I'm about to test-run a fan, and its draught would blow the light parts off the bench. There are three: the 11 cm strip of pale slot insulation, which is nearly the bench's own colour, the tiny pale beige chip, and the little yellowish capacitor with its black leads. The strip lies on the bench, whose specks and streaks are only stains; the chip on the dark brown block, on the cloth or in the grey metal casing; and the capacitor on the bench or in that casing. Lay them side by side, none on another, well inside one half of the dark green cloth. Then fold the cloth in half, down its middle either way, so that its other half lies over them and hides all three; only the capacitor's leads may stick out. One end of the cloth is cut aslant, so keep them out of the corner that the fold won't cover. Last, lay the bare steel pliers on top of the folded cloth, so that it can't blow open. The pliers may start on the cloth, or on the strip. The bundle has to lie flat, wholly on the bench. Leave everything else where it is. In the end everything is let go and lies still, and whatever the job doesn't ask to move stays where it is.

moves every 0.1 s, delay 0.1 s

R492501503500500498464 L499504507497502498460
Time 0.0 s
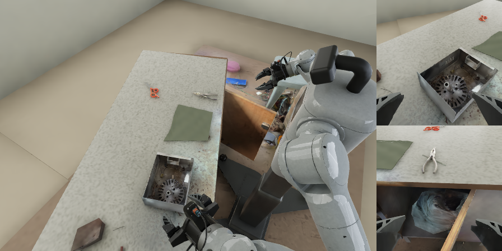C550 R592688478420559511515502599079e673663401 L490655304450558564579500561079e593649258

R485502507499500496464 L498509514494505495460
R468502512499499492478 L497517529488511492460
R456504518499500488500 L495523538483514489474
R444504517499499486500 L495527545479516488486e430457474
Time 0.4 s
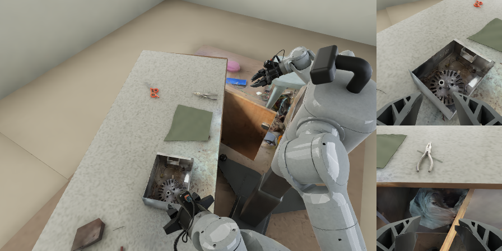C550 R585690482426567511517503599044e671663411 L488660311462570561585501553029e583642253

R441504516499499485500 L495529546478517489500e419448483
R439504512500496487500 L496530546477517489500
R462500506500498491500 L498519526485510493500
R462501505499501489500e501408585 L499521524484510494500
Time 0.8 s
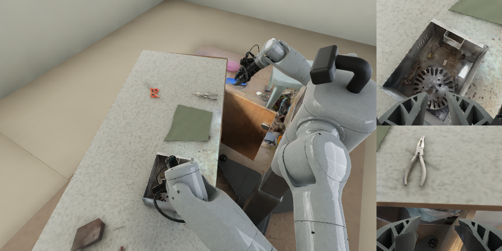C550 R563692488440579508515501599044e661660437 L486669329484588544594501533020e553621248

R452506503497504483500e480381603 L492527531485516495500
R465512502497504480500e478387592 L497522529490515496500e448488525
R486517508498507480500e480406570 L500509511497505498500
R507517517500509481500e487427546 L499501498
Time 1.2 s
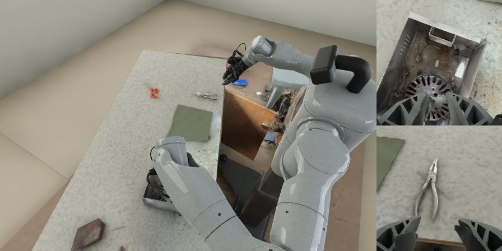C550 R547690484440580503509504599044e658646453 L485676339495595532599500517020e535611255

R516513519502508486500e493452525
R511505513503503493500e498479509
R503501503
hold
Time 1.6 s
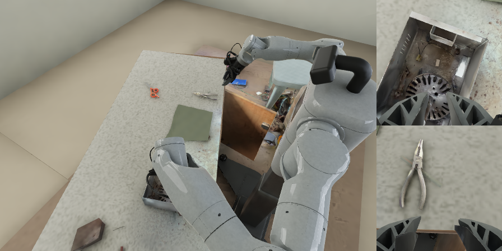C550 R550693488453588507517501599044e655630463 L484677339495595532598500517020e535611255

hold
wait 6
R491502498 L499505507499503500500
R483503496499501499500 L498510513498505500500
R473503493499501498500e473495513 L497518523498508501500
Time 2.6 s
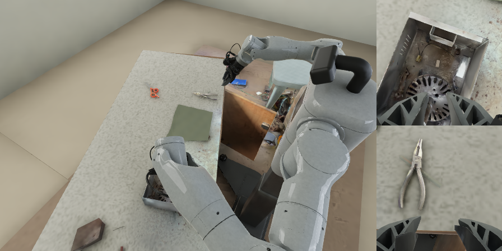C550 R548694488454588507517501599044e652630464 L484678340495595531599500515020e533611256

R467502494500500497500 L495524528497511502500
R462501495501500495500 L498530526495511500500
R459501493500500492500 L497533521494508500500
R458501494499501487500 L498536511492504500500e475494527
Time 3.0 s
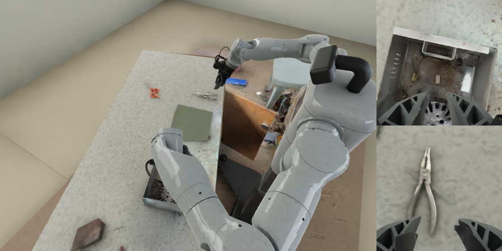C550 R537698484460592505519503598044e638627470 L482687350497596526600503501020e522611265

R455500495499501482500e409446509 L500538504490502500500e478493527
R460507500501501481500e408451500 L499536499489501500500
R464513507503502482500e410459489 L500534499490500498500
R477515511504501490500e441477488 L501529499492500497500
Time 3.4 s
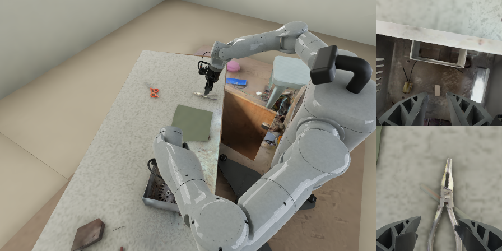C550 R524704479479598499521505598044e613617472 L482702353497599514600503498020e514610275

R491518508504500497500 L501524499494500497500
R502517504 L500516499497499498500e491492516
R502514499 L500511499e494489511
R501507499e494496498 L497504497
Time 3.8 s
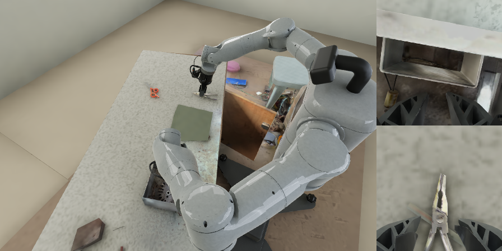C550 R520709482485599503522500598044e600613469 L483711353501600508600499498020e509611282

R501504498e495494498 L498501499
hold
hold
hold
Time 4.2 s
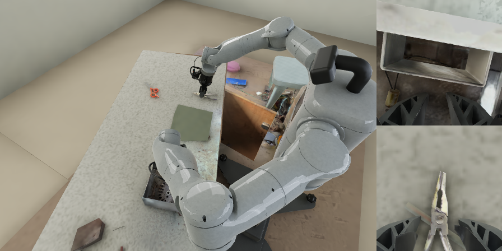C550 R520711482485599503522500598044e599612469 L482711352500600507600500498020e509609283

hold
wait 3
R500500500500500500464 L500491500
R500501500500500500464 L500481500501500501500
R500501500500500500478 L499465501503500502500
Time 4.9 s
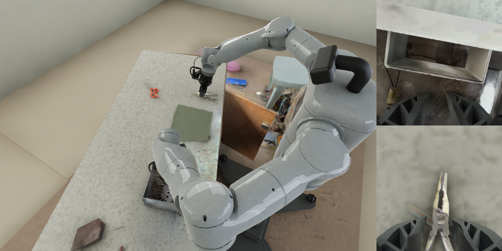C550 R520711482485599503522500598024e598611469 L482709352500600507600500499020e509608282

R500500500499500500490e494489498 L501456501505500502500e511476484
R500500500499500500490e492487497 L499460502504500502500e510476488
R502500502501500499490 L498469500503501502500
R501491502 L500484500
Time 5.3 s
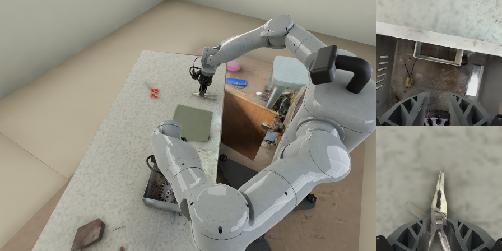C550 R520711481485599503521500598018e597609468 L482695352498599512600502498020e513601278

R500482500 L500494501
R499473511e502476499 Le499491504
R501469521e502473499 Le499489505
R506478542
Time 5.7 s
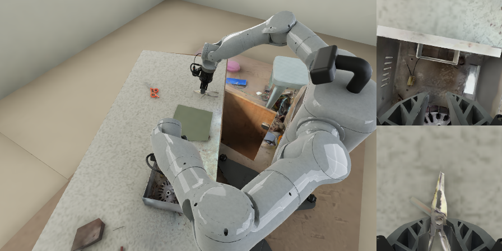C550 R521705483486599502521501598018e598606469 L482692352498599513600502498020e514599277

R509489554
R512505552
R510515541
R504519521 Le499487506
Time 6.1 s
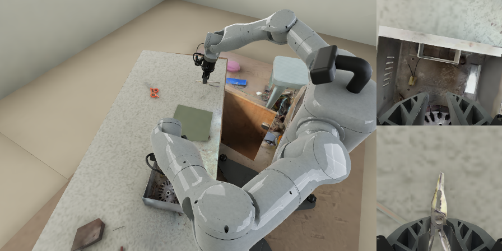C550 R525703500485599502522501598018e597605468 L482692352498599513600502498020e514598277

R501520510 Le499485508
R498515502 L499500498
R499510502e490499495
R498502503e492495496
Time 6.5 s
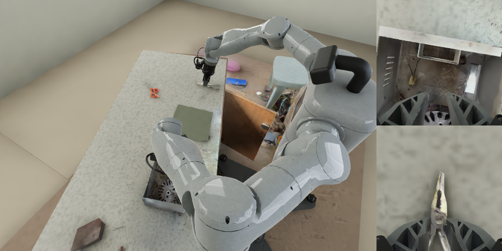C550 R526711504486599502523501597018e594610467 L482692352498599513600502498020e514595278

R499498503 Le499492505
R500498502 Le499492505
R500498502
R500498502
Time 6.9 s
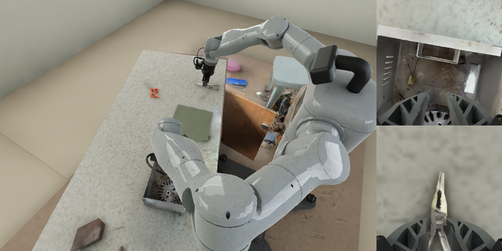C550 R525711504485599503522501597018e593609467 L482692352498599513600502498020e514593279

R500498502
R500498502
R500498501
hold
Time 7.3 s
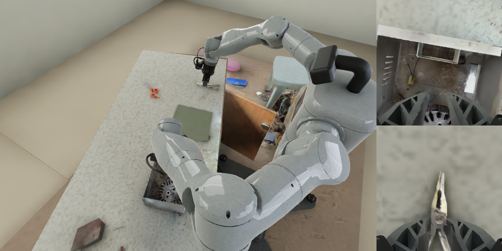C550 R526711504486599503522500598018e592609466 L482692352498599513600502498020e514593279

hold
R498499500
R498499500
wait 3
R499499501500500500515 L500499500497500500540
R500499500500500500515 L500498500494500500540
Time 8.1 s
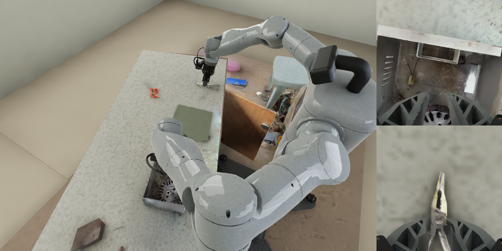C550 R526711504485599503522500598020e592609466 L482692352498599512600502498026e513592280

R501500500500500500511 L498497500493500500540
L498498500494499500526e495482521
R501489500 L499499500497499500513e498482517
R500478499e503481500 L497499497
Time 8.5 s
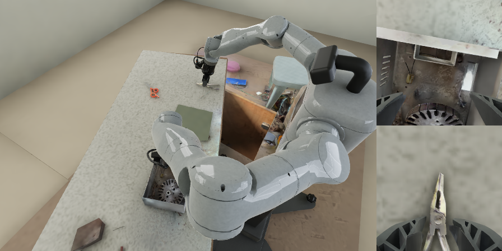C550 R526710505485599503522501598032e592607466 L483691353499600505600501498076e511588286

R499468496500494500500e502473499 L498500497
R499465493501488498500 Le501489508
R497477483501477497490 Le501486511
R495491474501468496490 L497499498
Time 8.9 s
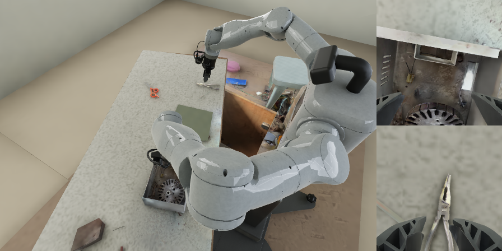C550 R525699502486599501509500600030e593599465 L483691353498600504600502498077e512584289

R498500469501463494494
R497500470502463493500
R497500471502464494500 Le502485513
R497500471503464495500e492493493 Le502483515
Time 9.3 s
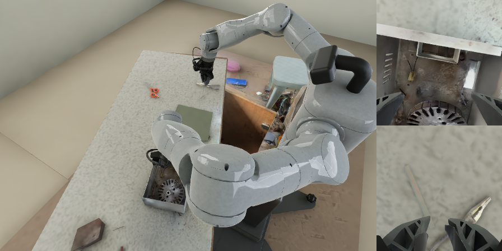C550 R523698490495600497458500591023e587594462 L483691353499600504600502498077e512583290

R499500479503474496500e497496497 L497499498
R496499481500483498500
R498499491500492499500
R499500497 Le501492508
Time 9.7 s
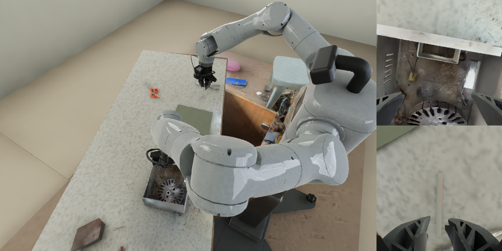C550 R523698482500600499430500572023e585592460 L482691352498600504600502498077e512580293

Le501492507
hold
hold
hold
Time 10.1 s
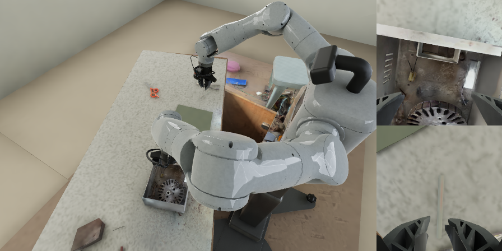C550 R522698482500600499430501571023e585592459 L482691352498600504600502498077e512578295

R501513501 L498499508496502500500
R500525501 L496498516491504501500
R501533500 L494497526487507501500
R500533499 L493498532485508501500e499491575
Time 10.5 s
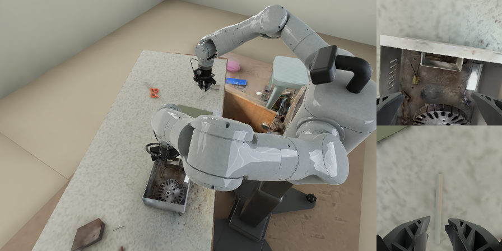C550 R522704483500600500430500571023e583596459 L481690357497600496600502494077e511576304

R500524499 L493498530487507502500e505492571
R501515498 L493499523489506503500
R499506499e502507503 L495500510494503501500
R499503498 L499501503
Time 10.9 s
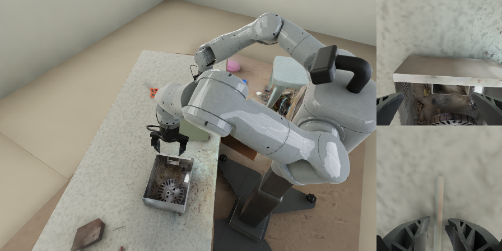C550 R522712483500600500429500571023e581601459 L479689367494598480599503485077e512574327

hold
hold
hold
hold
R501501500500501500477 L499500493502501502460
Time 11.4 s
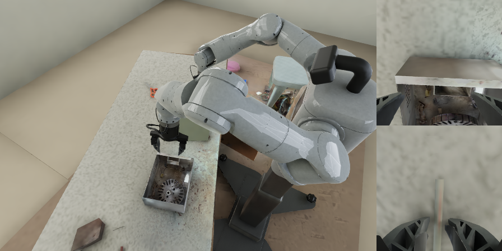C550 R522712482500600500430500571023e582602459 L478689367494598479599503484077e512574328

R501501500500501500477 L498500487505502505460
R501500500500500500490 L498498479507502507460
R501500500500500500493 L499498475509503508475e508484463
R500488500500500500493 L498501474509504507488e509487464
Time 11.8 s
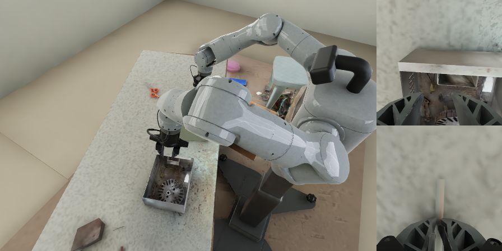C550 R522712482500600499430500571007e582602460 L476689362485598487598513482028e512572319

R500477499500500500493 L496504472508504507500
R498469488 L495517482505502504500
R498469474501498501493 L496527491
R498481453500495501493 L495532497
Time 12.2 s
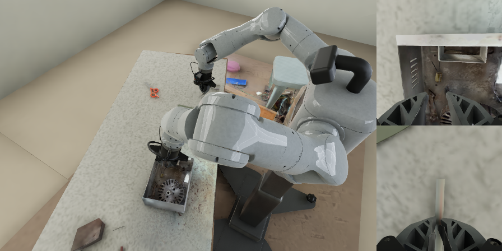C550 R523705479501600500430501571007e584597460 L474694354476597497595523479021e513571308

R497491440499495501493e507489501 L493532497
R500497433499494500493e503497501 L494528498
R499498432499494501493 L494523499e490520502
R500499431499494500493 L495518501e492517500
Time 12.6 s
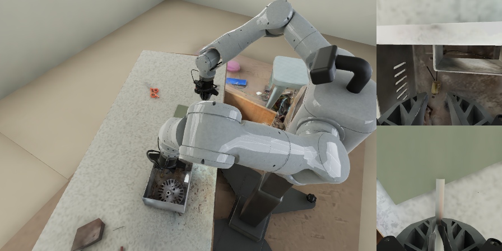C550 R523702457500600501426500567007e586592460 L472705353477597497595522479021e509579311

R499498432499494500493 L497516500
R500499432499493500493 L498508500
R501499432499493500493 L499503500
R501500432499494500493
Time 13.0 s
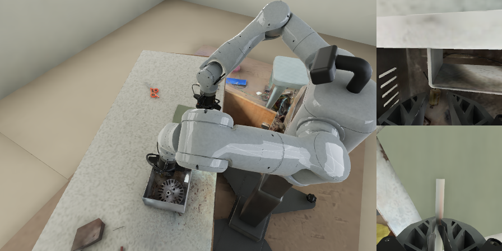C550 R522701430500600500421500561007e581592456 L471710353477597497595522480021e506584311

R501500431499494500493
R502500431499494499493
R502500431499494499493e472507470
R501506439500494500493e473507468
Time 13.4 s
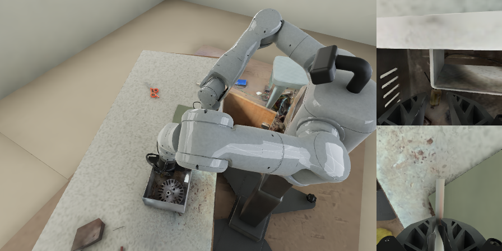C550 R523701404500600500417500556007e572597449 L470710353477597497595522480021e506584311

R500511449501494500493
R501519470
R500525486
R500521498e493500487
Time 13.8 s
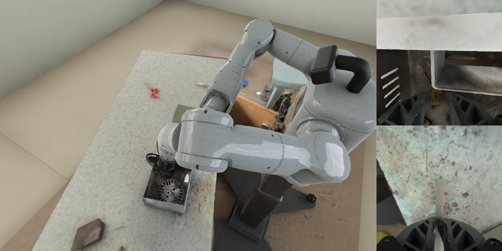C550 R523707387500600500414500551007e563601439 L470710353477597497595522480021e506584311

R501514499e493491486
R497504504
R497500503
R497499501
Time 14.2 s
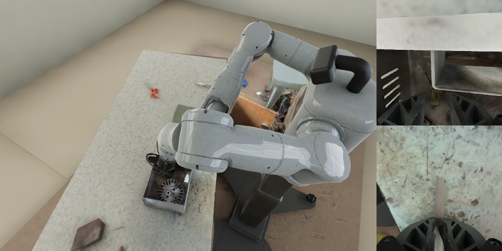C550 R523712386501600500414501551007e561601436 L470710353477597497595522480021e506584311

R498499500
R498499500
hold
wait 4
R500499500500500500514 L500500500501500501479
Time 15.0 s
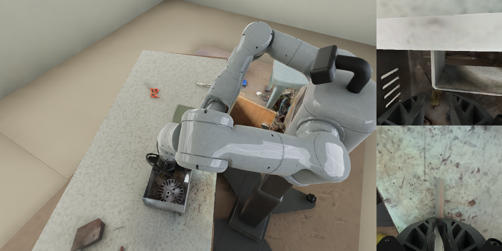C550 R523712386500600500414500551007e561600435 L470710353477597497595522480021e506584311

R500499500500500500512 L500501500501500501479
R500490500500500500509 L502501499500500500489
R501480500e502470491 L502501500500500499489
R500468506499502501500e507459494 L502496497501503498489
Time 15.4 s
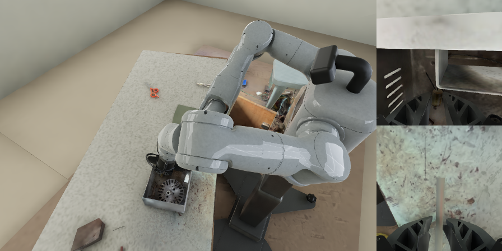C550 R523710386501600499414501551018e562598436 L470710353476597498595523480012e507583311

R498462516501503502500 L503492495501507498490
R498474534500509502525 L501485492502508498490
R500488547499514501525 L501480493502508497490
R502498559499517501514e524487526 L501466494501504496490
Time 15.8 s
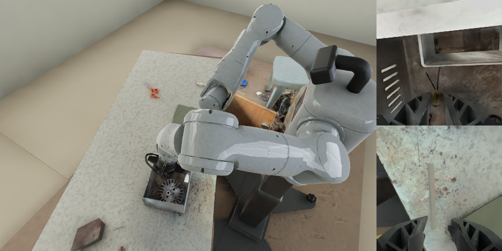C550 R523698394499600498419500559035e567586438 L472707351480598502594519470012e509580308

R502500562499518501500e525487524 L501454497501500495490
R502499566500519501500 L499450502501498495490e518478482
R502499564499519502500 L500452503501497495490e516482484
R501499564499519502500 L501468519502489497490
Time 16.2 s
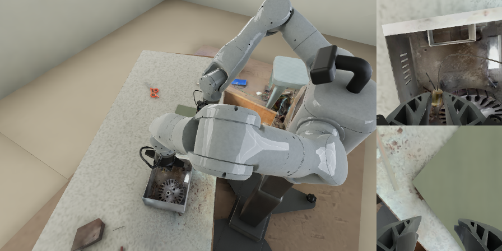C550 R524698419497600497436501577042e577583449 L474690350490599502595510470012e514571303

R502500564499519502500 L502484532502482497490
R501500564499519502500 L507496545502479496490
R501500564499519502500e520502515 L507500551502475496490
R501500565500519503500e518503512 L509501554503475496490
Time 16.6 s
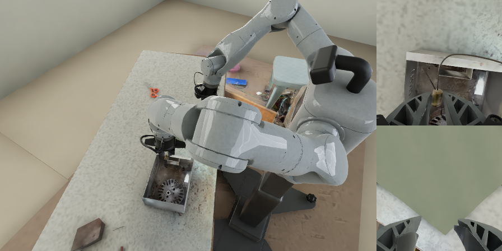C550 R524698444494600496459501591042e587584458 L477684363496600503600504498012e513572308

R502499565500520502500 L509501554504475496490
R502500564500520502500 L509503553504474496490
R502501565500519502500 L508504553503474497490e504500548
R504503564500519502500 L506511550502474499490e509498556
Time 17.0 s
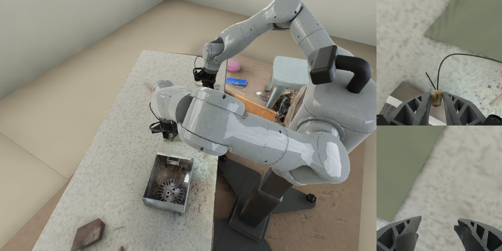C550 R524698470489599498485500599042e593587462 L482685386502600508593496537012e510577321

R504502564500519502500 L501517546500474502490
R505503560500518501500 L502524543499473501490
R504503558500518501500 L503526544499474501490
R504503543500513501500 L502531538499478501490
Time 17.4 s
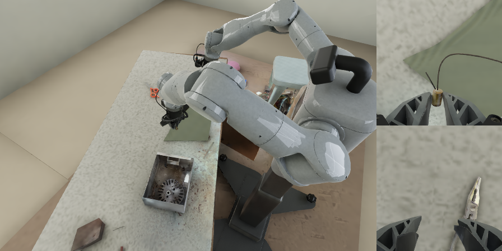C550 R525697494486599501511501599042e594592465 L485692406499600509571494570012e513581341

R504503530501509500500 L503534534500481501490e475572497
R502503513500504500500 L507533523503487497490
R501503504 L508530512502495497490
R501502499 L499520501
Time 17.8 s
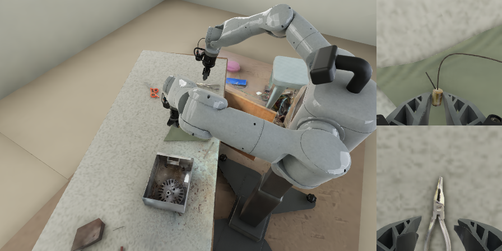C550 R525698505485599503522501598042e592597465 L486705416496600509554495584012e508601345

R501502500e494496496 L500513500
Re494496496 L498506500e498510498
R502499502 L498502499e498507497
hold
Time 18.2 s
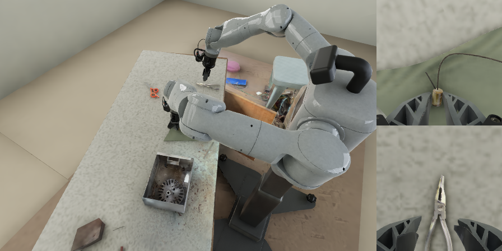C550 R526699504485599503521501598042e591596464 L486709417496600508554495584012e508605346

hold
hold
hold
hold
